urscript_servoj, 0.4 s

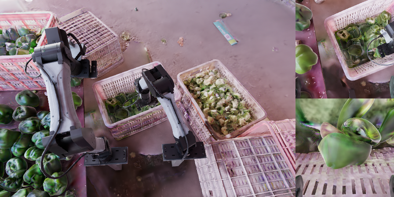R joints 26 145 82 -33 0 5, 336 -27 197, -10 -5 -99, 36 -93 1, 97. L joints 12 78 98 -83 6 12, 280 233 665, 47 -1 -88, -3 -100 -1, 98. Camera -180 -18 1202, 51 -1 -86, -6 -100 -2
servoj([0.4574, 2.5312, 1.4315, -0.5845, -0.0042, 0.0857]) # right
rq_move(4) # right
servoj([0.2118, 1.3534, 1.7184, -1.4531, 0.1028, 0.2090]) # left
rq_move(0) # left

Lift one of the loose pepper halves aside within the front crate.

servoj([0.4399, 2.5635, 1.4384, -0.5729, -0.0330, 0.0662]) # right
rq_move(1) # right
